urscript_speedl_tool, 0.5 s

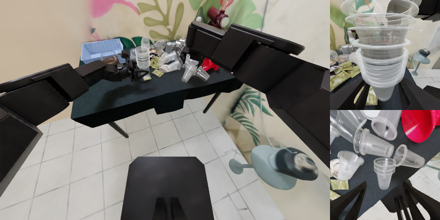R 157 357 523, 8 99 14, 88 0 -48, 82. L -105 355 473, 95 7 31, 31 0 -95, 53. Base. Camera 454, 1 86 51, 100 -1 0

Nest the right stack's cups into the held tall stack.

speedl(in_tool([0.003, -0.001, 0.009, -0.01, -0.07, 0.07]), a=5) # right
rq_move(45) # right
speedl(in_tool([0.000, 0.000, 0.000, 0.00, 0.00, 0.00]), a=5) # left
rq_move(136) # left
set_base([0.000, 0.000, 0.000])
